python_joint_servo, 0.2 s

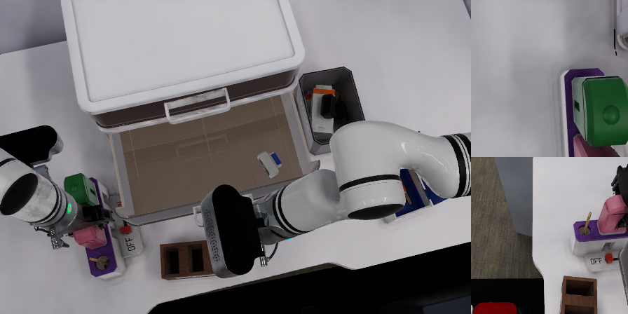R joints 60 87 -139 -105 71 59 -6, 246 36 230, 2 47 -88, 100 0 2, 57. L joints -52 -77 141 78 -75 -72 -48, 330 246 138, -1 0 -100, 8 -100 0, 45. Camera 159 27 978, 27 -6 -96, -21 -98 0
right.servo_j([1.046, 1.518, -2.429, -1.837, 1.240, 1.025, -0.103])
right.gripper.move(0.057)
left.servo_j([-0.909, -1.345, 2.455, 1.353, -1.317, -1.251, -0.840])
left.gripper.move(0.045)

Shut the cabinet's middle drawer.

right.servo_j([1.061, 1.520, -2.431, -1.818, 1.263, 1.036, -0.119])
right.gripper.move(0.058)
left.servo_j([-0.914, -1.336, 2.451, 1.366, -1.323, -1.260, -0.844])
left.gripper.move(0.046)
